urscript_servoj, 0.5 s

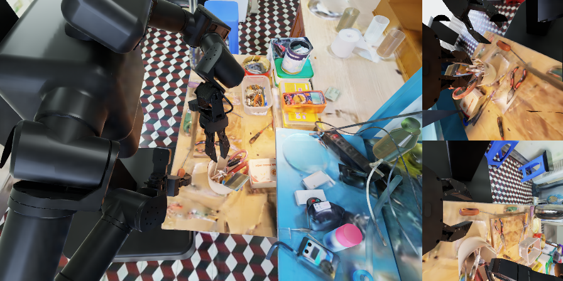R joints 32 -54 39 -145 10 44 27, 107 -50 88, 7 57 -82, 99 -13 -1, 71. L joints -49 37 -69 -123 -73 -67 -52, 268 -13 165, 13 -46 -88, 87 48 -13, 29. Camera 230 -412 929, 1 52 -85, 100 -2 0
servoj([0.5503, -0.9508, 0.6870, -2.5343, 0.1806, 0.7607, 0.4680]) # right
rq_move(88) # right
servoj([-0.8636, 0.6381, -1.2061, -2.1401, -1.2711, -1.1672, -0.9022]) # left
rq_move(186) # left

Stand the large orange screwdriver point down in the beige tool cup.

servoj([-0.5622, 1.1017, -0.9505, -2.1159, -1.1200, -0.8562, -0.3593]) # left
rq_move(185) # left
